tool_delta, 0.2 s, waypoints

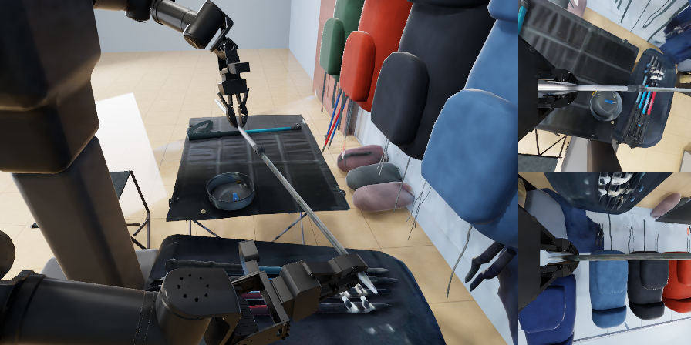R 174 443 359, 92 0 38, 0 -100 0, 13. L -69 437 941, 14 94 -31, -92 1 -39, 14. Camera 627, 0 56 83, 100 0 0

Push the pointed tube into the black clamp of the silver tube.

R537500504500502500487 L500500500501500500486
